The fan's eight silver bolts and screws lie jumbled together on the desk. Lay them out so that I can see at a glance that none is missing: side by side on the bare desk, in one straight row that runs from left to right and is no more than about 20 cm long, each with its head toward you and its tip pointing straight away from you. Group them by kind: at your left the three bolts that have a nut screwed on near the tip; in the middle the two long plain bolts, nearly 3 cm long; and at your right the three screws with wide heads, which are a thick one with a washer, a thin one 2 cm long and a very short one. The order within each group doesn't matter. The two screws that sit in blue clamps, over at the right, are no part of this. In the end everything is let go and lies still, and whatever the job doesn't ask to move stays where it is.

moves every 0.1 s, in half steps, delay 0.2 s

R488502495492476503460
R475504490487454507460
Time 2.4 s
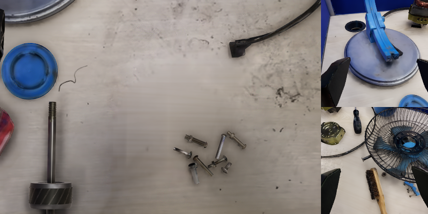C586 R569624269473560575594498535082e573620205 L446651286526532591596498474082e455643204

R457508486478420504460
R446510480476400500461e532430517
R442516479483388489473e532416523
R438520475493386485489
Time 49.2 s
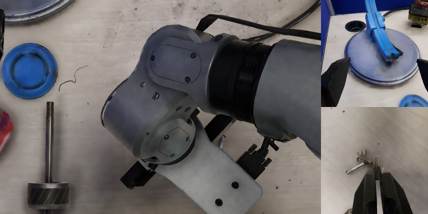C586 R506668245526593473428500430003e530605255 L446651286525532591596498474082e455643204

R505488512498582502497
R505492512498592502497
R501492512498594502497
R499494512500594502497
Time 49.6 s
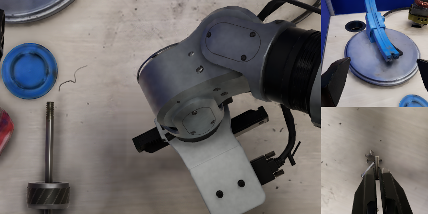C586 R509666248515593466407502464003e540603255 L446651286525532591596498474082e455643204

R497494514500596504497
R497496514500596504497
R497496516502596504497
R500496518502594502497
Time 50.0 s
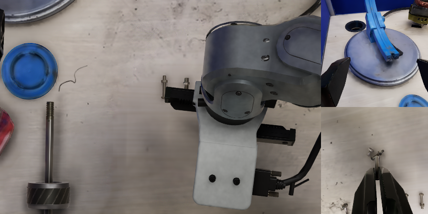C586 R511665250494593463402502521003e552601252 L446651286525532591596498474082e455643204

R502496520502594502497
R502498520502594502497
R504498522502596502497
R504496522502596502497e529524467
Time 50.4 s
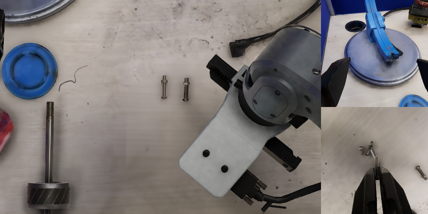C586 R512665253473593475435502576003e562602246 L446651286525532591596498474082e455643204

R506496524502596500497e523534468
R506492528501596514497
R511490531500596526497
R509490529501596534497
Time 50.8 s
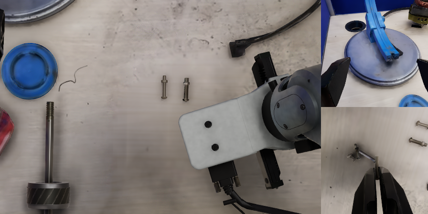C586 R513666254463593490481503598003e566605241 L446651286525532591596498474082e455643204

R505486534505596534497
R505484536504594524497
R509484535501594514497
R509488531497594506497e466580455
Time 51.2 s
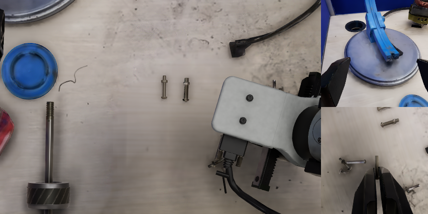C586 R515667258449584518544508589003e571615228 L446651286525532591596498474082e455643204

R512494525492594505497e450588452
R516496525491594491497
R528504526486594473497
R519510512478582474497
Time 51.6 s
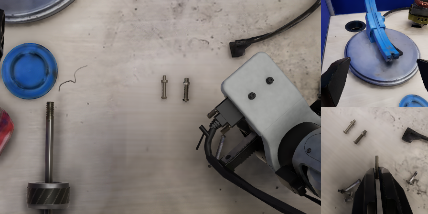C586 R514665262460583539581512557003e566626221 L446651286525532591596498474082e455643204

R520516504474574476497
R516520497478554482497
R510520495483538487497
R508524495491520493497e496500504
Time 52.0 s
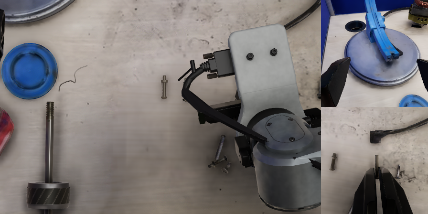C586 R517666267492590542599503512003e555633223 L446651286525532591596498474082e455643204

R502526496496508496497e504498500
R500524496
R498520498
R500512496
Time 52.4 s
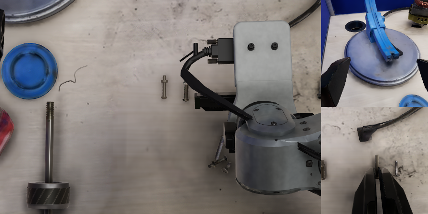C586 R518670266501593537600499500003e553633225 L446651286525532591596498474082e455643204

R500508496
R499506494500500500514
R500504496500502500508
R500504496
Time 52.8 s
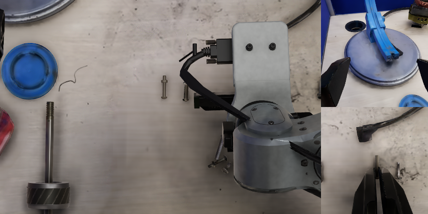C586 R518671267501593537600499500005e553634224 L446651286525532591596498474082e455643204

R500504496
R500502496
hold
hold
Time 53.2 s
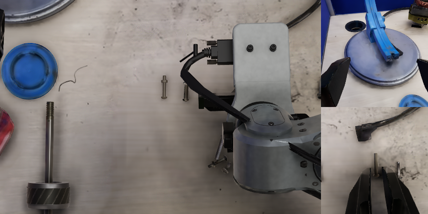C586 R519672266501593537600499499011e553634224 L446651286525532591596498474082e455643204

hold
hold
hold
hold
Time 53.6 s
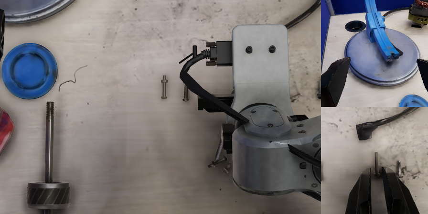C586 R518672266501593537600499499011e553634224 L446651286525532591596498474082e455643204

R500492500
R500484500
R498476500
R498470500
R496472498507476507500
R495476492513454513500
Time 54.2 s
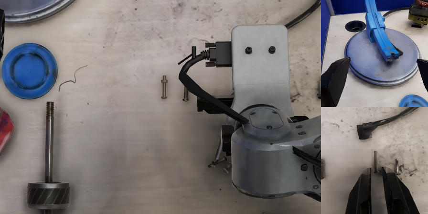C586 R518669266502593538600498499011e555633224 L446651286525532591596498474082e455643204

R489484483520422524500
R486484481525404534500
R493488483522394522500
R493490485519390506500
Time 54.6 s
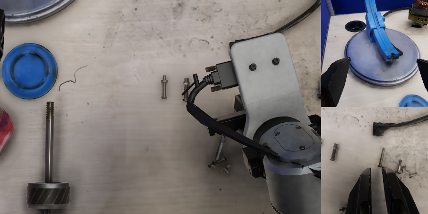C586 R517666264479589542595508530011e561629223 L446651286525532591596498474082e455643204

R493496485516390495500
R492502479513390491500
R490504475506390479500
R492508473503390464500
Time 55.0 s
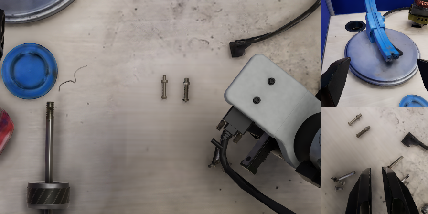C586 R515664260449583523549506587011e570616227 L446651286525532591596498474082e455643204

R500512474503392460500
R506516473503394464500
R508514475502394478500e475480538
R502510478501392490500e476494526
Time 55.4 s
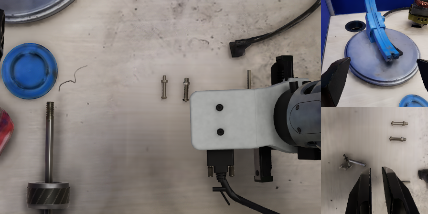C586 R512663256459591494483499599011e567608239 L446651286525532591596498474082e455643204

R501508486502392496500
R499506490504390498500
R501508492504402498500
R504508496504414498500
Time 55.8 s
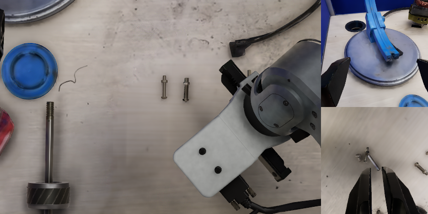C586 R510665251472592473431500573011e563606244 L446651286525532591596498474082e455643204

R504508502504440498500
R502508506504460500500
R505512510502484500500
R503516514
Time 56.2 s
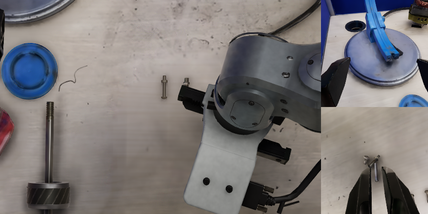C586 R510667248488592463405500531011e556607249 L446651286525532591596498474082e455643204

R503510516
R501504514
R501498512
R499498512
